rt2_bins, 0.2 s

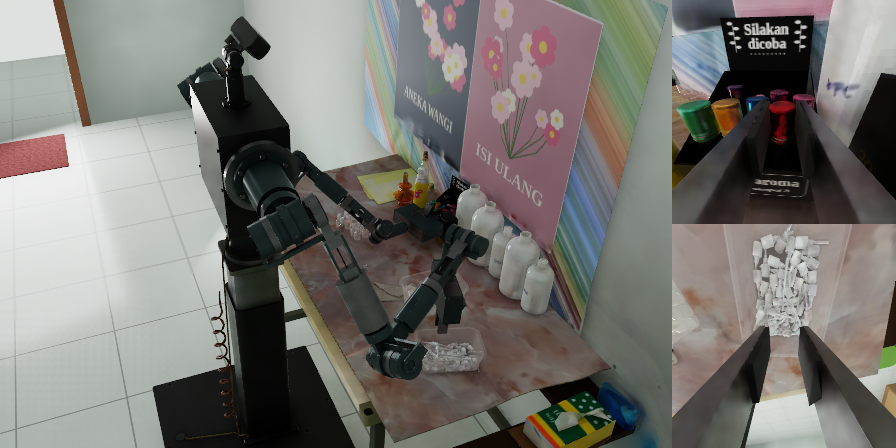R 448 -348 124, -1 -1 -100, -27 -96 1, 22. L 746 178 72, 97 23 -6, 23 -97 -1, 18. Base. Camera -257 -1432 1303, 30 77 -56, 93 -36 0

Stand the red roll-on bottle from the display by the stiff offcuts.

0 128 128 128 128 128 128 184 128 128 128 128 128 128 212 128 128 128
